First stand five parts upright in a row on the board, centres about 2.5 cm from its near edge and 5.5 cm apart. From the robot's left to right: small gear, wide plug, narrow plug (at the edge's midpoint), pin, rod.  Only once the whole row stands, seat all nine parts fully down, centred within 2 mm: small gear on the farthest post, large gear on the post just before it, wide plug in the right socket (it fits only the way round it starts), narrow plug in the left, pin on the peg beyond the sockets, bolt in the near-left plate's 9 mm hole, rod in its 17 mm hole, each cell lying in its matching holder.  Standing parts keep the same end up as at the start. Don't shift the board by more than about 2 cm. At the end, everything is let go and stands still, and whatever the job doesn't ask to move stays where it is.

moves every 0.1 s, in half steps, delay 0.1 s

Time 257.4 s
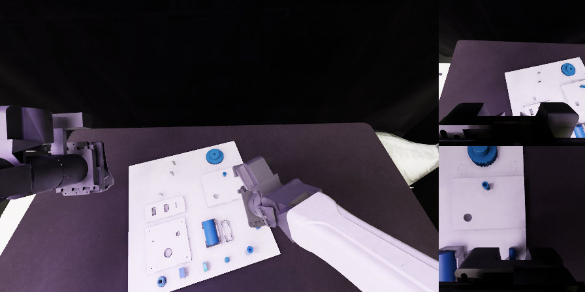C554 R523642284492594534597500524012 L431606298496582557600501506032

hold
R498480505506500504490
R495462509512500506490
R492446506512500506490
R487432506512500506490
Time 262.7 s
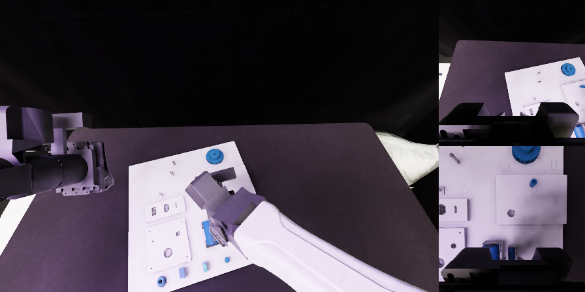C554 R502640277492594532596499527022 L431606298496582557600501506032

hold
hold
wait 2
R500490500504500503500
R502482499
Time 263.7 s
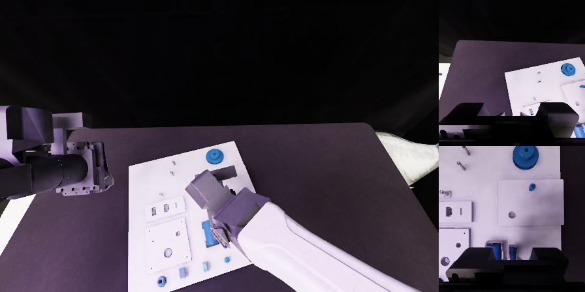C554 R502637278490593535596500527021 L431606298496582557600501506032

R511424504503504501500
R511400515509506505500
R527390525512508507500 L516498492498504501500
R544394532514512507500 L533498485498506501500
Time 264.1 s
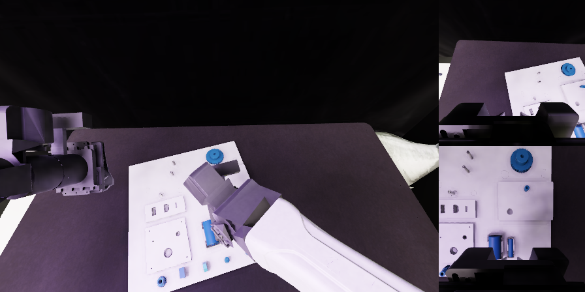C554 R504627276492594533596499526021 L431606298496582557600501506032

R574412540515514504500 L562500466496514502500
R591424543514514502500 L586500448495518503500
R610436545514514498500 L600504435493524503500
R615444547516514497500 L602506434491528504500
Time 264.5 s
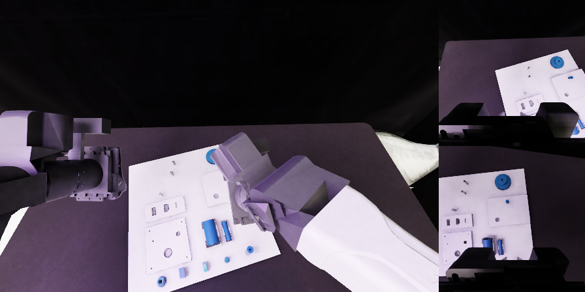C554 R515614282493591540599501516021 L442606294501583556600501495032

R620454547516514497500 L600512435489530505500
R623462546516512497500 L598516436489532505500
R623472546516512497500 L594520438488534508500
R622482542514510496500 L590522437488534508500
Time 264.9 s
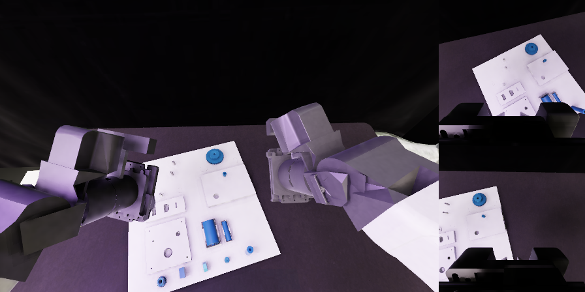C554 R535607292499587549600500502021 L461607284511586551597502475032

R623494535509508496500 L587524441488536508500
R622502533506508495500 L587530441486536509500
R617506531506504495500 L587540441485536510500
R612510531505502496500 L590548442485536510500
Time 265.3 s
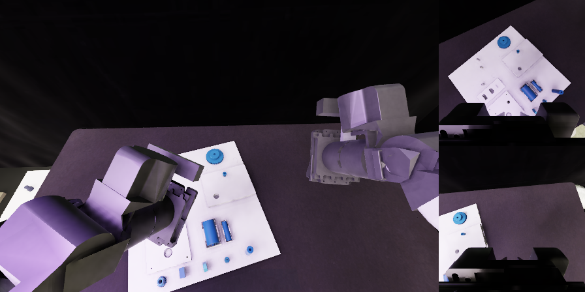C554 R556604301505582556600500490021 L478609274520588543588503453032

R588514522498498496500 L588556443485536510500
R566518517495496498500 L589562445486536509500
R532514516496492497500 L582572453487532506500
R515504513499492498500 L570582456487530506500
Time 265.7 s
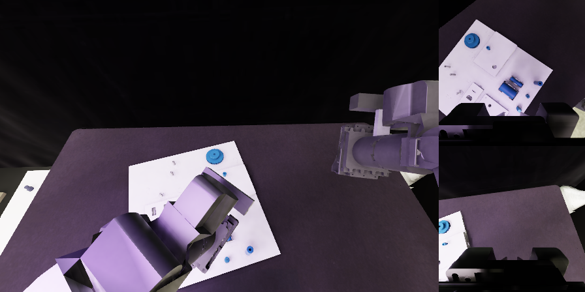C554 R571605304509582557599499486021 L494616266524591534576503435032

R504500509499494498500 L548590462486524509500
R506500508 L536592468488522508500
R505502506 L518582478490518507500
R505504506 L507570481492516506500
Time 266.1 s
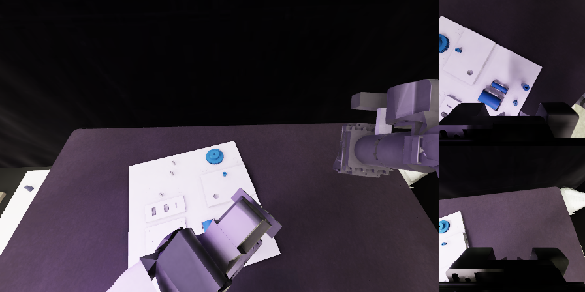C554 R571604305508581558599499488021 L503628261527592527568502427032

R505506502 L500548487494510505500
R504504500 L498530487494508505500
L499520489495506504500
L500518491497506504500
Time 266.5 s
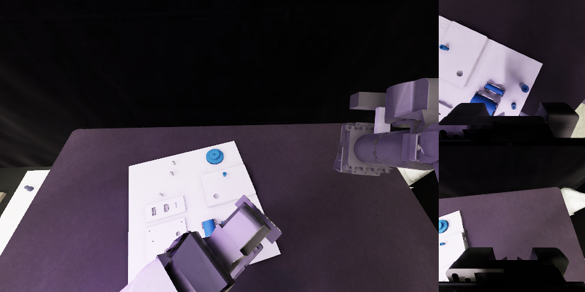C554 R572605305508582557599499489021 L503633260527593525566501425032

L500518491497506504500
L500518491495506504500
L498516492495504504500
L497510495
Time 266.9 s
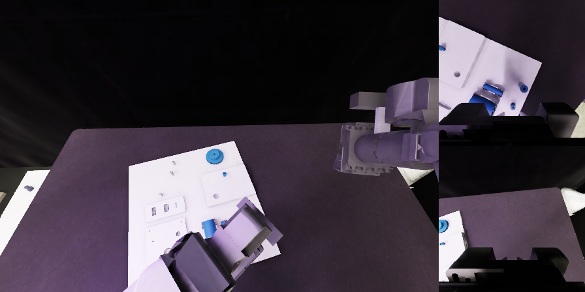C554 R572605305508582557599499489021 L504634260526594524564501423032

L498504496
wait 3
L501508502
L504514505
L505526506
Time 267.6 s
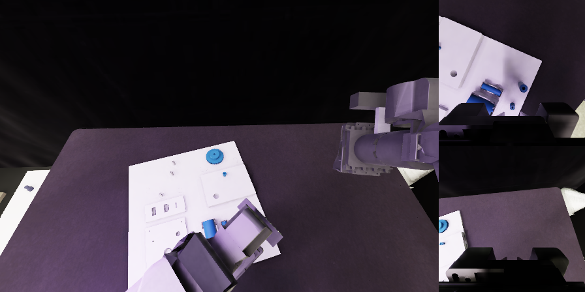C554 R572605305508582557599499489021 L504636259526594523564501423032

L505532506
L502532504
L501530502
L501518502
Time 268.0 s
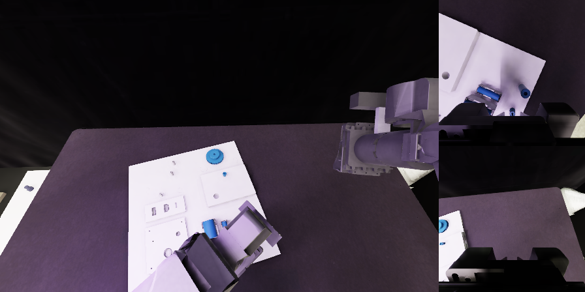C554 R572605305508582557599499489021 L504641260525594522563501423032

L501508502
hold
L504498503
L502498504
hold
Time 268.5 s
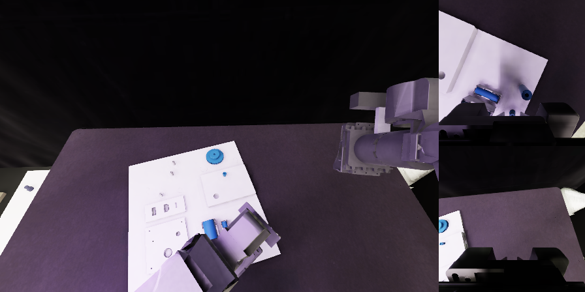C554 R572605305508582557599499489021 L504643260525594522563501423032

hold
L500500500500500500477
L499500498500500500477
L499500498500500500480
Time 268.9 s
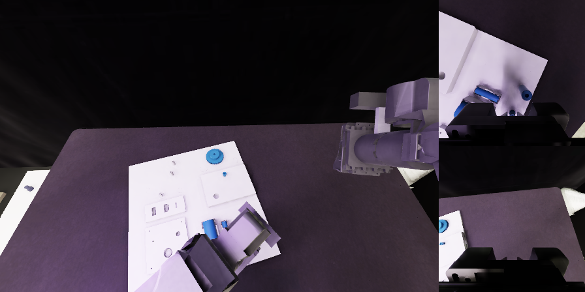C554 R572605305508582557599499489021 L504642260525594522563501423015

L499500498500500500490
L499500498500500500491
L499500498500500500491
hold
L503482501505500496491
L506464504507500492491
L502444508507496492491
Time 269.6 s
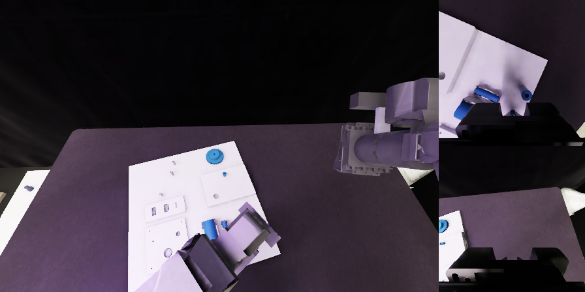C554 R572605305508582557599499489021 L504642260526594522563501423009

L497428512507494492491
L476412533509484491491
L464398559512476488491
L437402587514464487491
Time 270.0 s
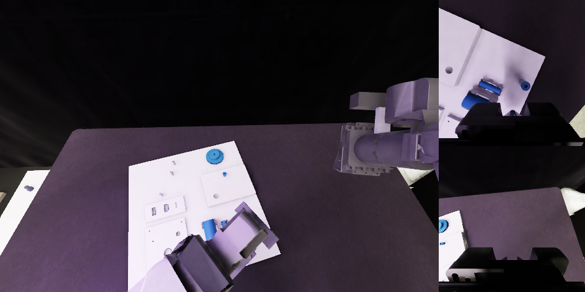C554 R572605305508582557599499489021 L501637259524594522565501424009

L421416599516458488491
L412436599515456490491
L409450592512454492491
L409458592513454494491
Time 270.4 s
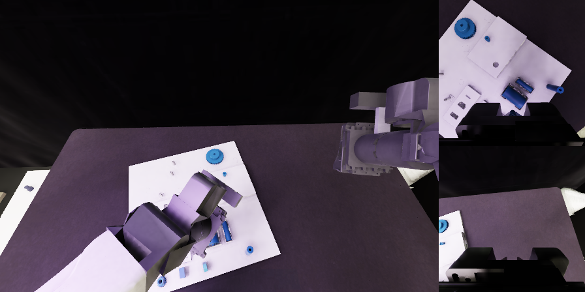C554 R572605305508582557599499489021 L487629273521593531581501441009

L407462593513454494491
L404470596514454493491
L402478602515452495491
L407498597512458497491
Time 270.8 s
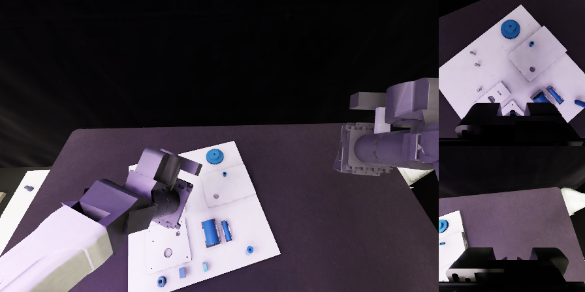C554 R572605305508582557599499489021 L470627286515591539593501462009

L412512590508464498491
L432520572506474499491
L450522557506482499491
L471520542506490499491
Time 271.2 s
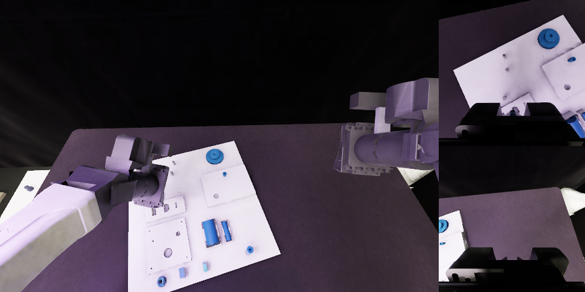C554 R572605305508582557599499489021 L457633297508590543598501479009

L481526529504494500491
L485526516
L485528505
L485522501
